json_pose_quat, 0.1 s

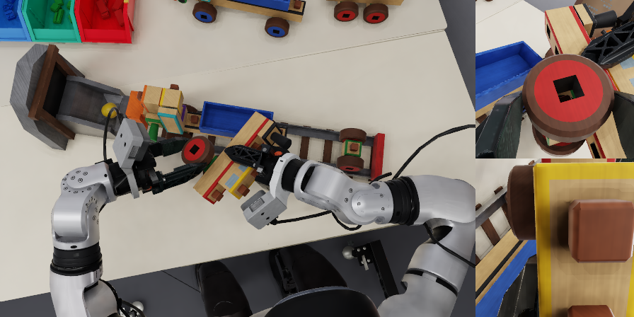R 293 38 179, 52 70 -49, 30 39 87, 31. L 304 103 197, 21 -95 -23, -85 -29 44, 51. Camera 138 62 822, 23 -4 -97, -17 -98 0
{"right": {"position": [0.293, 0.038, 0.179], "rotation": [0.156, 0.273, 0.819, 0.481], "gripper": 0.031}, "left": {"position": [0.304, 0.103, 0.197], "rotation": [0.493, 0.707, -0.335, 0.380], "gripper": 0.051}}

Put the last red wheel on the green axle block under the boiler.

{"right": {"gripper": 0.000}, "left": {"position": [0.304, 0.103, 0.193], "rotation": [0.490, 0.709, -0.336, 0.379], "gripper": 0.010}}
